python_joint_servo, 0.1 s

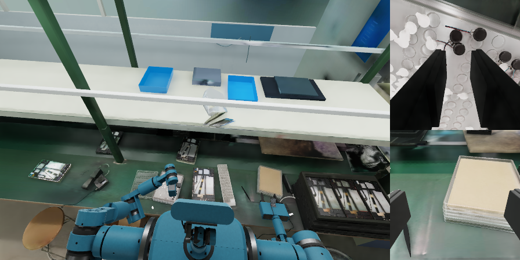R joints 70 -90 77 116 -31 -29 -153, 387 -429 140, 94 -2 -34, -2 -100 2, 72. L joints -114 -91 150 -105 -23 117 11, 399 183 64, -1 0 -100, -98 -18 1, 18. Camera -111 16 1252, 67 4 -74, 8 -100 2
right.servo_j([1.220, -1.577, 1.337, 2.028, -0.545, -0.510, -2.679])
right.gripper.move(0.072)
left.servo_j([-1.986, -1.594, 2.611, -1.837, -0.395, 2.047, 0.194])
left.gripper.move(0.018)

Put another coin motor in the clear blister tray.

left.servo_j([-1.950, -1.615, 2.580, -1.833, -0.340, 2.051, 0.237])
